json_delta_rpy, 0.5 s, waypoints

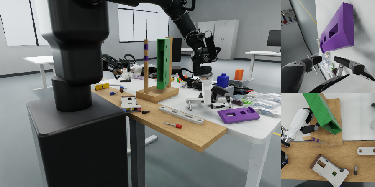R 501 -381 62, 68 -57 -46, -13 52 -84, 23, tips -3 114 203, -4 158 209, -13 120 143, -34 125 145, -52 130 146. L 460 15 122, 22 -87 -44, 94 8 32, 0, tips 11 126 202, 12 147 205, 20 120 144, 41 126 145, 59 131 145. Camera -231 -769 348, 55 78 -30, 81 -58 -1

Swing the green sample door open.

{"right": {"position": {"x": -0.1, "y": -0.1, "z": -0.1}, "rotation": {"roll": 0.1, "pitch": 0.0, "yaw": 0.0}, "grip": 0.25, "thumb": {"thumb_x": 0.0, "thumb_y": 0.8, "thumb_z": -0.2}, "index": {"index_x": 0.0, "index_y": -0.8, "index_z": -0.3}}, "left": {"position": {"x": -0.9, "y": -13.3, "z": 0.0}, "rotation": {"roll": 0.3, "pitch": -0.2, "yaw": -0.3}, "index": {"index_x": 0.0, "index_y": -0.2, "index_z": -0.1}}}
